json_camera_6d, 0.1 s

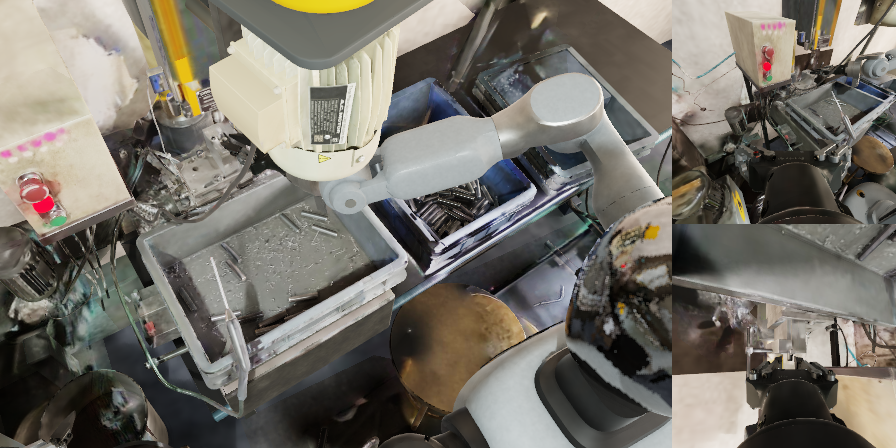R -206 -160 1117, -78 -31 54, -58 68 -45, 22. L -385 237 739, 4 -35 93, 100 3 -3, 102. Camera 1031, 0 -54 -84
{"right": {"position": [-0.206, -0.160, 1.117], "rotation": [0.232, 0.664, 0.711, -0.579, 0.682, -0.448], "gripper": 0.022}, "left": {"position": [-0.385, 0.237, 0.739], "rotation": [0.023, -0.935, -0.355, 0.999, 0.035, -0.025], "gripper": 0.102}}

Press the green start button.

{"right": {"position": [-0.206, -0.160, 1.117], "rotation": [0.232, 0.664, 0.711, -0.579, 0.682, -0.448], "gripper": 0.024}, "left": {"position": [-0.385, 0.237, 0.739], "rotation": [0.023, -0.935, -0.355, 0.999, 0.035, -0.025], "gripper": 0.100}}
